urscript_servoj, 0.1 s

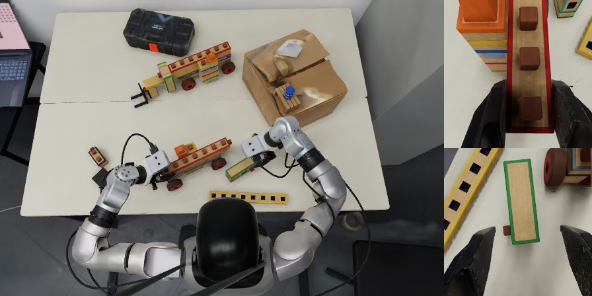R joints -75 -53 58 16 20 5 84, 295 -81 103, -21 48 -85, 90 43 2, 57. L joints -16 79 -2 -22 -44 39 -52, 261 164 109, 30 -65 -70, -91 -42 0, 31. Camera 14 3 1034, 32 0 -95, -2 -100 -1
servoj([-1.3119, -0.9272, 1.0174, 0.2795, 0.3522, 0.0959, 1.4613]) # right
rq_move(80) # right
servoj([-0.2785, 1.3740, -0.0363, -0.3875, -0.7717, 0.6829, -0.9114]) # left
rq_move(158) # left

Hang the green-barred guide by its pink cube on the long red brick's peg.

servoj([-1.3521, -0.8845, 1.0745, 0.3669, 0.3275, -0.0184, 1.5000]) # right
rq_move(81) # right
rq_move(255) # left
